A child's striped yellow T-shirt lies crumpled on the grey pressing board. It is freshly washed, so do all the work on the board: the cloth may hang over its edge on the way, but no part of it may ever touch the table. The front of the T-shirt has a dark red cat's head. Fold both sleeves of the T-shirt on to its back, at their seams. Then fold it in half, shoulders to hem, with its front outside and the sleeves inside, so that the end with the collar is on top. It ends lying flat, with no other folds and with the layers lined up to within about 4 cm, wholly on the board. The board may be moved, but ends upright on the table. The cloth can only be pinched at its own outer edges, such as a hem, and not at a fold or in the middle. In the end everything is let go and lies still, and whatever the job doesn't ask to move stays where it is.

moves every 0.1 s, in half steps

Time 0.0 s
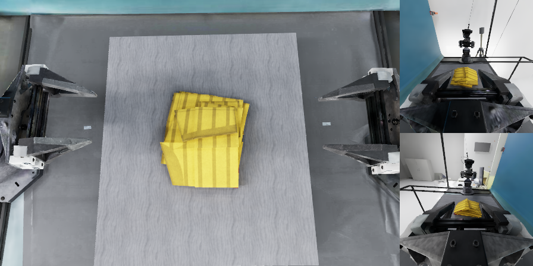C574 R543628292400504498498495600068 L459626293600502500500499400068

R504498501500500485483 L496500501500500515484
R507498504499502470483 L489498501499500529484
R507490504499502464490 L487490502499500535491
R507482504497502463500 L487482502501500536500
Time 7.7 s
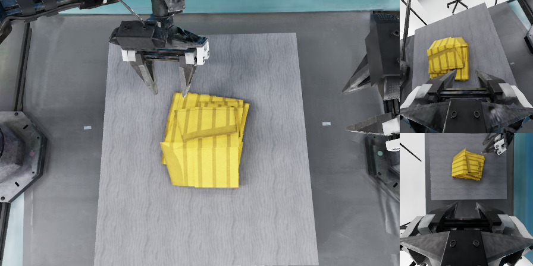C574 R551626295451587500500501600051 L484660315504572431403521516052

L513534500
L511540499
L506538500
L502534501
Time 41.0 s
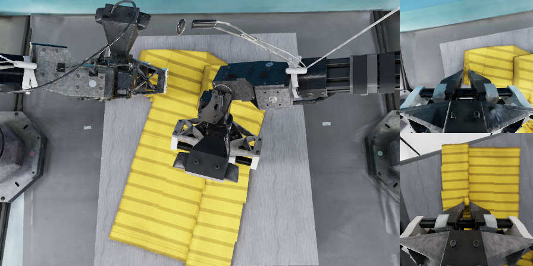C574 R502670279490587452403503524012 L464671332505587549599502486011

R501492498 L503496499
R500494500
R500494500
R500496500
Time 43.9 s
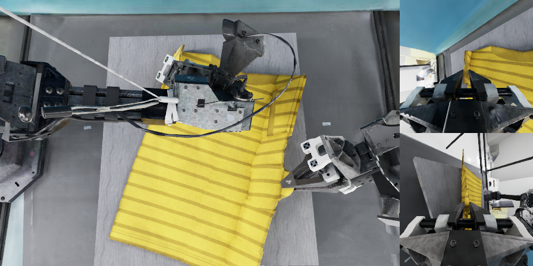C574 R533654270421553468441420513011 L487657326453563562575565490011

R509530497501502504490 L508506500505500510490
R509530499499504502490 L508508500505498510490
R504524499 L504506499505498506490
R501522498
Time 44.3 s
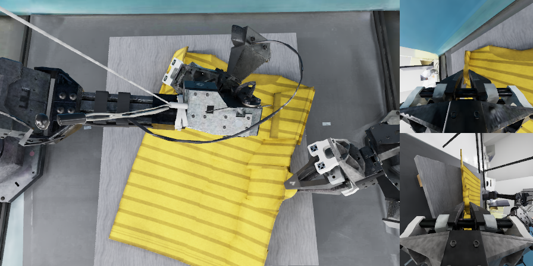C574 R534655270419549469445418514011 L489658326451560563572569491011

R499520497
R499520497
R498520499
R498520499
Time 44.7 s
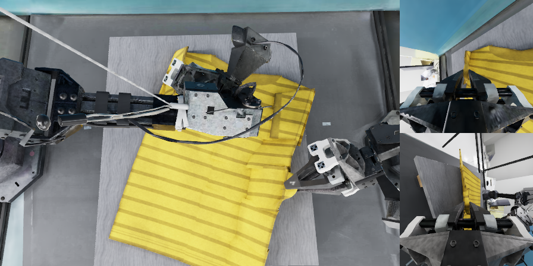C574 R534655270419550470444418514011 L489658326450560563572569491011

R499518497
R499512497
R501508498
R501504498
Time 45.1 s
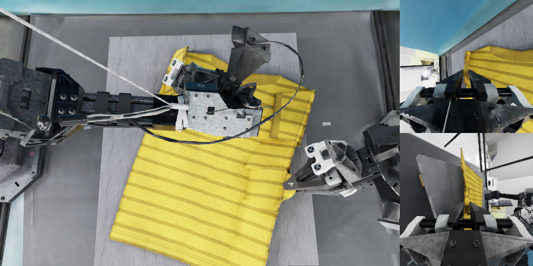C574 R534657270420552470443419513011 L489658326450559563572569492011

hold
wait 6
R500500500500500500530 L500498500500500500531
R500500500500500500530 L499498502500500500531
R500500500500500500523 L500500500500500500523
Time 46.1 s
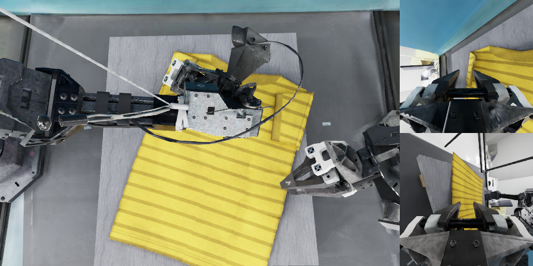C574 R534657270420552470443419513037 L489658326450559563572569492038

R500500500500500500505 L500500500498500499505
hold
hold
hold
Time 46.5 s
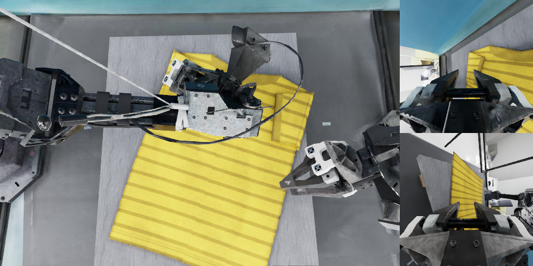C574 R534657270420552470443419513040 L489658326450559563572569492041

R503488505493512496500 L505488497492514498500
R505480510485522493500 L508476496487528494500
R504474508490518497500 L503476499489522495500
R499472510494514500500 L503468499488524490500
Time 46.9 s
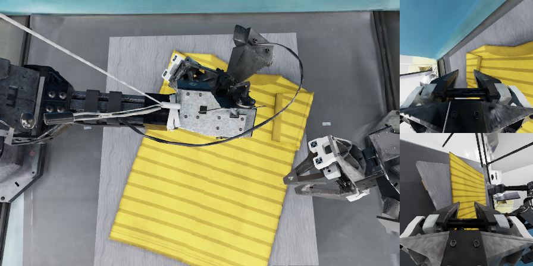C574 R536657271420554474440425528040 L490657326459564565571567479041

R497472510498514499500 L498478499492516493500
R496470511494514498500 L500472500488522492500
R496468511498516499500 L498478499491516495500
R497466522497522497500 L499476502490522493500
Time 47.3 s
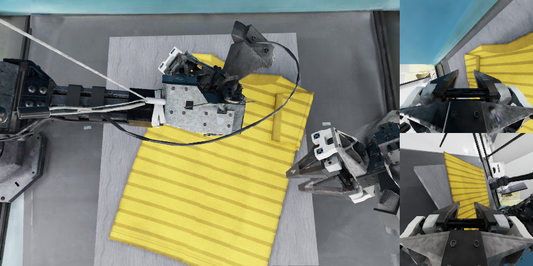C574 R537656273421557478439431540040 L491655326468569565570563467041

R499464531495528496500 L501476504486530491500
R500462542491534495500 L501476509483538488500
R498464547489536495500 L502478513481538488500
R497468551487534494500 L500482519480536490500
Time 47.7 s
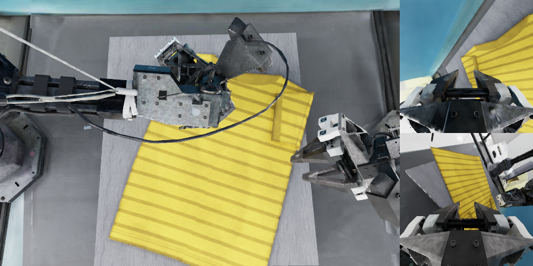C574 R539654279422562489444440557040 L492652326486577562563556445041

R496474553483534495500 L499488523480534490500
R496478560479536493500 L499492525481534488500
R496480560477538493500 L499494525481534488500
R497482562477538493500 L499496525481536488500
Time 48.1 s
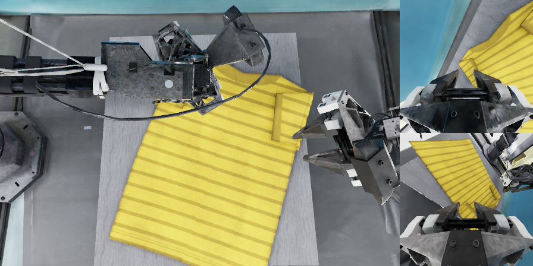C574 R540654289427568498453451574040 L493652329504584554550545426041

R497484562479538493500 L499500525480536490500
R495490563479538493500 L499502525481536488500
R495492563479538493500 L498506527481534488500
R494496565477538493500 L500508527481534488500
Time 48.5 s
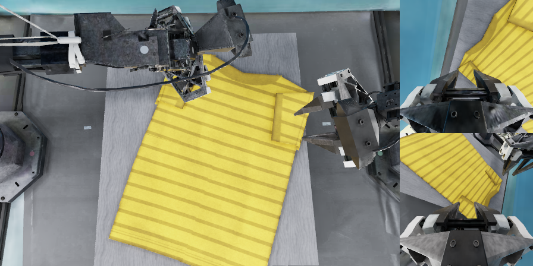C574 R541655299433574505468465588040 L494654333519589540533533411041

R494496567477538493500 L500510525481534488500
R494498567480538492500 L499510525479534487500
R494498567480536492500 L499510523479534487500
R495502563480536492500 L499512525479532487500
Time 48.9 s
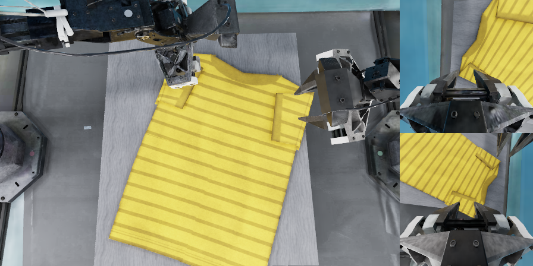C574 R542657310441580509487479597040 L494657336531592523511521403041

R494502565481538494500 L501512523479532485500
R495506561482538492500 L500514521477532487500
R494504561482538492500 L500514519477532487500
R494506559480536492500 L500520519476530488500
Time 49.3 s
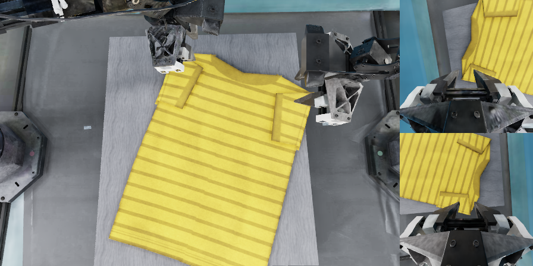C574 R543661319450586511508492599040 L494658339541591504488510401041

R495506557482536492500 L503530518476530490500
R495508557487530496500 L502532520482522492500
R494510553492520498500 L506530521485512493500
R495508549496514501500 L507524519489506495500
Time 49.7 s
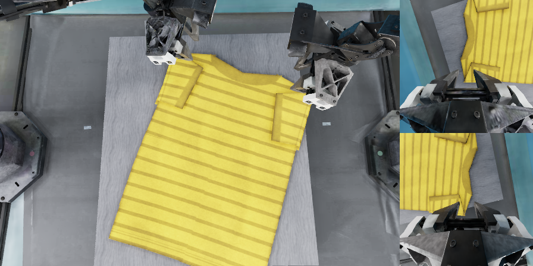C574 R543665327457590510523501597040 L494663342543590490474501403041

R493504542499508502500 L506522514493504496500
R492498531501506504500 L507512513495502496500
R491498522503504505500 L505516510
R491500516505502506500 L506516508
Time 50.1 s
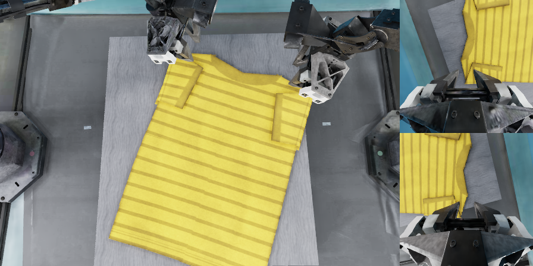C574 R543668330458590509526502597040 L495666343543589487472500404041

R491502514505502506500 L504520508
R495506511 L502520507
R500510508 L498524506
R500512506 L498528506
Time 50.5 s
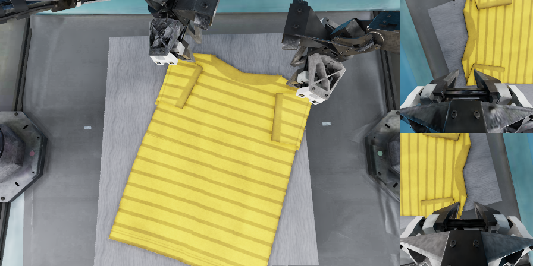C574 R543670330457590510526502597040 L495668343544589487471500404041

R500508508 L496524505
R498500508 L498516506
R500496508 L496514505
R500494508 L496512505
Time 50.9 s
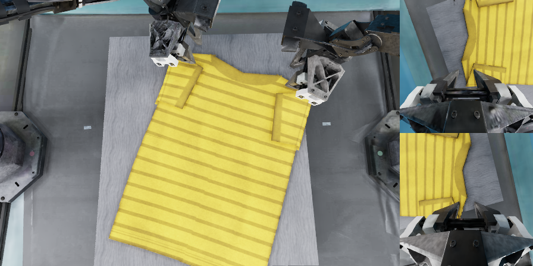C574 R543671330457590510526502597040 L495669343544589487471500404041

R500494508 L496512505
R500494508 L498510506
R498496506 L498508506
R498496506 L497506501
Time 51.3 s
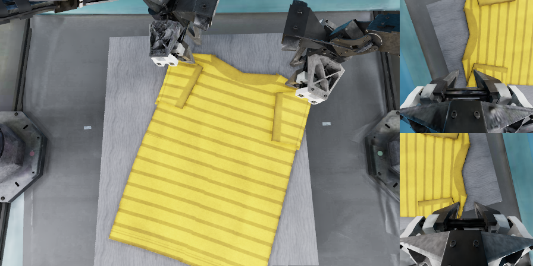C574 R542671331457589511526501596040 L495670344544589487473499404041

R499496504
hold
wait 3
L506502500
L514500502
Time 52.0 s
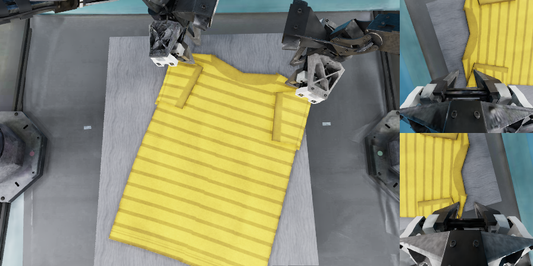C574 R542671331456589511526501596040 L495670344544589486473499404041

L518500502
L522500503
L519500500
L514500496
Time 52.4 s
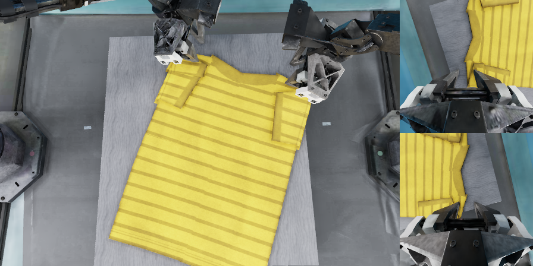C574 R542670331456589511526501596040 L497670345544589486474499404041

L511500493
L508500494
L508498494
L508498494
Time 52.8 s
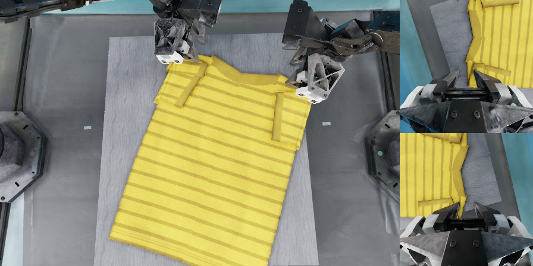C574 R542670331456589511527501596040 L497670345544589487474499404041

L506500494
L504500493
L504500495
L501500496
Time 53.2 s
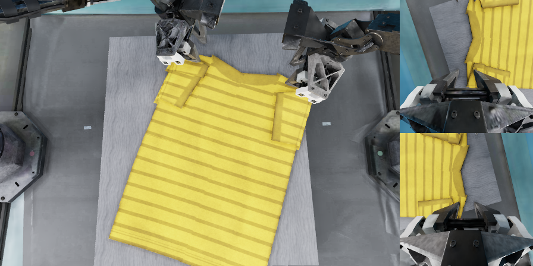C574 R542670331456589511527501596040 L498670344544589487473499404041

hold
hold
hold
hold
hold
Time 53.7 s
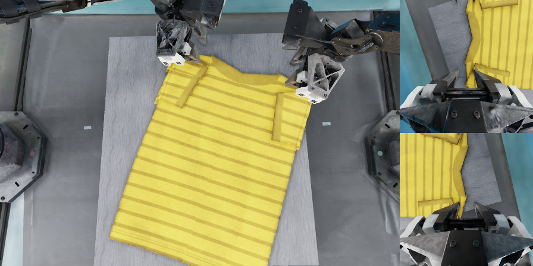C574 R542670331456589511527501596040 L498670344544589487473499404041

R500500500500500500460 L500500500500500500460
R501500498500500500460 L500500500500500500460
R501500498500500500474 L499498502501500498474
R500500500500500500487 L499500504501498498488
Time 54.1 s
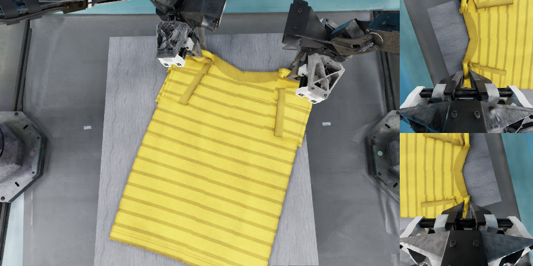C574 R542670331456589511527501596013 L499670343544589486472499404013

R500498500500500500487 L498500506500498500488
R500500500500500500487 L497500503500498500488
L497502503
L496498505
L497500503
L497500503
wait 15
R490492520500494500490 L486492512500494500490
R479484540500488500490 L472486523500490500490
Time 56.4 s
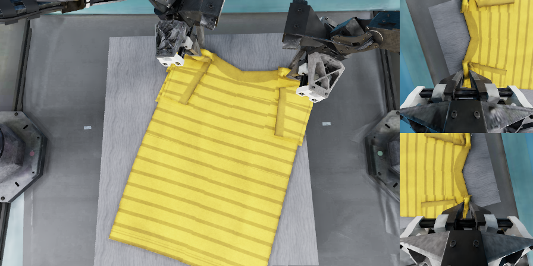C574 R542670333456589510524501597013 L497670345544589487475499403013

R469484553498486499490 L465482531500484500490
R465488558498486499490 L468482530499482497490
R464494554497486501490 L474482521499486496490
R469498547497488501490 L483484516502488494490
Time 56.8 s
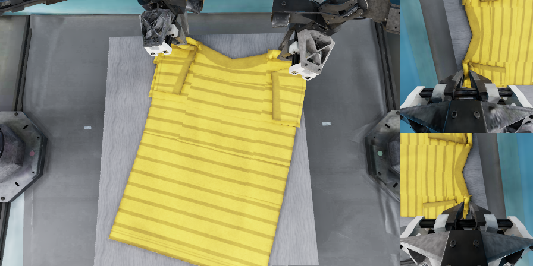C574 R537668342456589506515501599013 L489670351544590491485498401013

R474498538497490501490 L488484511502490494490
R482498524497494501490 L499484504502494494490
R483498520497496501490 L501484504501496496490
R483498520500494500490 L501486503501496496490
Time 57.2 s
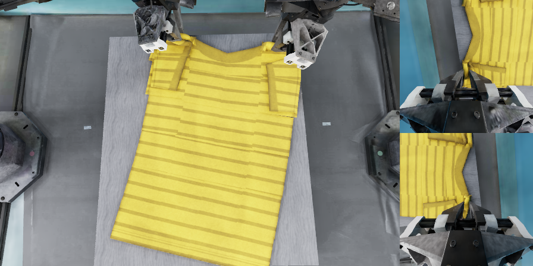C574 R535668346455589503511502599013 L487670353544590494489498401013

R483498520 L499484502501496496490
R485496521499496502490 L501484503502496494490
R486496519499494502490 L501486503502496494490
R486498519 L501486503499496496490
